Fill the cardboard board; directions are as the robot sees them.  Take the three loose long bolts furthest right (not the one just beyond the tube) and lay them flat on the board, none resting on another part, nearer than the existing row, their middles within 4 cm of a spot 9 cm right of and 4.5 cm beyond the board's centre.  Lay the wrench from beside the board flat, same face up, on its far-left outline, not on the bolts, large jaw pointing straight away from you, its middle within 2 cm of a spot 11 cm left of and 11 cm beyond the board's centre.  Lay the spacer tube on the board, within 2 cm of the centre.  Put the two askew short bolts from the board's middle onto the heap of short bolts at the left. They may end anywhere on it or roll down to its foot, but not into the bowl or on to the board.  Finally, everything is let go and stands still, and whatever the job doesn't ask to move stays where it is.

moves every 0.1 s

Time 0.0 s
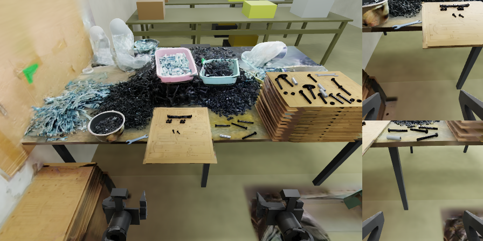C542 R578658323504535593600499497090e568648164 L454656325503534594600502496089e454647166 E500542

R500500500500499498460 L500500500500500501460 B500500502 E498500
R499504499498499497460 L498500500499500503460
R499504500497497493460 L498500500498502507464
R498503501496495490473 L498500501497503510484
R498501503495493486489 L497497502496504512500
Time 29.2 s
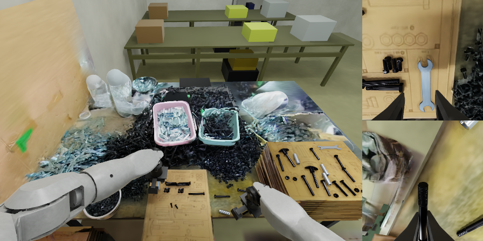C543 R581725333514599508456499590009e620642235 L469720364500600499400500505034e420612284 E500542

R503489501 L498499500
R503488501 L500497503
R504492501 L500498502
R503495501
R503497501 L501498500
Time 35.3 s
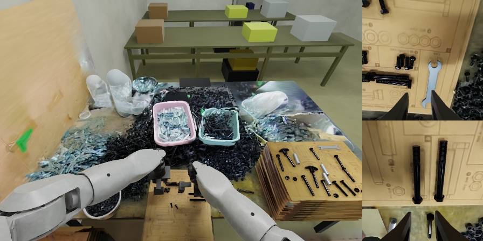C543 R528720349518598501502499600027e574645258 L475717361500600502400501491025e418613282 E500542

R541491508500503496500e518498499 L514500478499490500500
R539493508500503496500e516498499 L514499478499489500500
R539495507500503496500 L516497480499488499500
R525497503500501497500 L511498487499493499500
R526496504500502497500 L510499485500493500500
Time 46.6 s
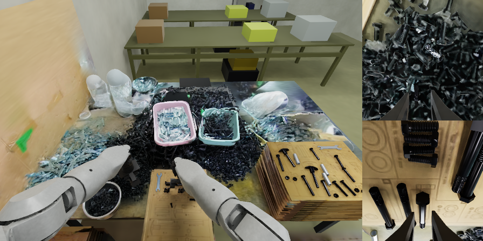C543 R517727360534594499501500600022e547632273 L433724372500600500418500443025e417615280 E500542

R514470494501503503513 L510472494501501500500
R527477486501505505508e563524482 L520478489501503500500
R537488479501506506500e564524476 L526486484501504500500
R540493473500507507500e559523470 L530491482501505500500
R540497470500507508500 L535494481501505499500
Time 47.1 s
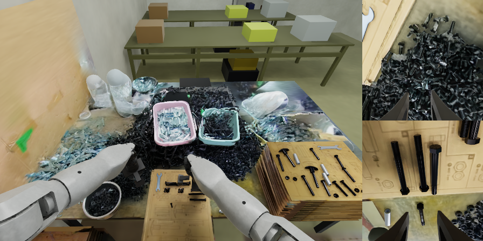C543 R528716354524597499509499600032e571642264 L443715368500600503415501448025e408612276 E500542

R537500471501507508500 L533499479500505500500
R534499472501506507500 L532500479500505501500
R523500480500504504500 L521499486500504501500
R522500481500504505500 L521498486500504500500
R524499478501506507500e518511465 L525497484501504500500
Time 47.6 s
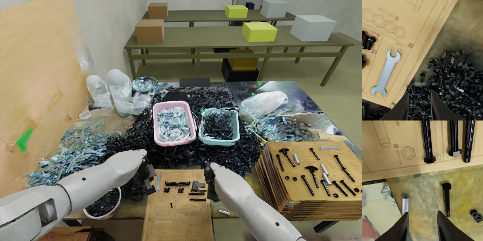C543 R541716343511599498518500598032e587648250 L457715360499600503411501455025e407614274 E500542

R528495476502506508500e521512458 L531497481501505500500
R523502481501504504500 L523499485500503500500
R519510480500503502500 L522499486500503500500
R514510484500503504500 L528497485501504501500
R513508484501503506500 L535497481501506500500e506509495
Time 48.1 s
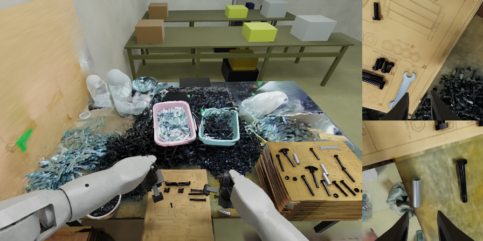C543 R550717335502600500526499597032e593652237 L467715353498600505408500461025e407615272 E500542

R510505490501502503500e498505481 L528498486500504499500e506508495
R507507494e492504488 L527502483500503499500
R500509497 L526501483500504500500
R494510497 L528499483501505500500
R495506498 L522498489501503500500
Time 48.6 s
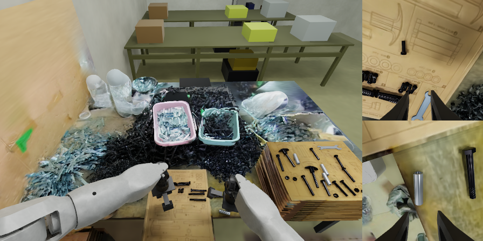C543 R554721334501600501528499596032e591654232 L480715346499600505406501467025e410619271 E500542

R498502499 L520501491500502500500
Re492501497 L515505492500502500500
Re490501497 L514507492
R497499500 L511506493500502500500
R499500498 L509504494
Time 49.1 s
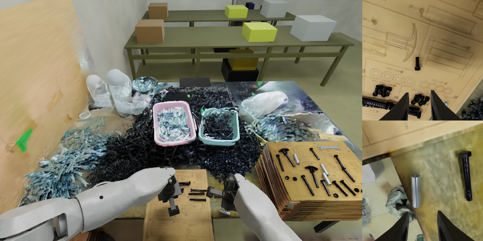C543 R553720335500600502528498596032e589654232 L486718342498600506405500470025e413621271 E500542

R501500498 L506501497
L503503499
L502505500
Re491501497 L501507500
R500498501e491501498 L502507498
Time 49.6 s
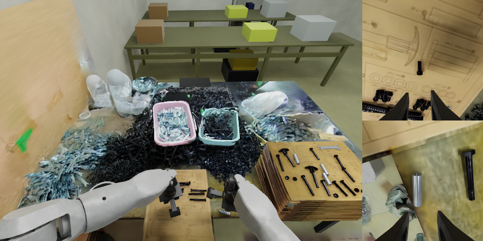C543 R554721334501600502527498596032e588655231 L486720342498600506404500470025e414622271 E500542

R497499500 L502504498
L502501499
R501498500 L502499500
R501498501 L501498500
R501498501 L501498500
L501498500
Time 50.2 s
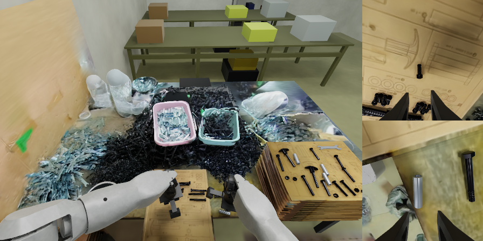C543 R553721334501600502527498596032e587655231 L487721341498600505404500470025e415622271 E500542

L501498500
L501498500
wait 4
R498503498 L501504500
R496508496 L501509500
R495516495 L502516500
R495521495499501500500 L501522498
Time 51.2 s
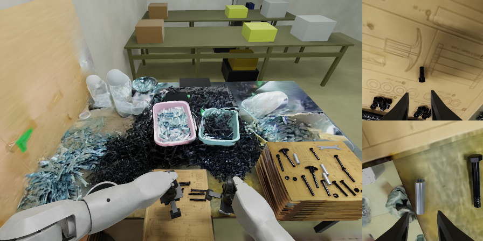C543 R552725333501600502527498596032e585655230 L487725342499600506405501470025e417624271 E500542

R497519496 L500520497
R498515498e487501497 L500515497
R499509500e488500497 L500509499
R497506501 L500506500
R497504500 L500505500
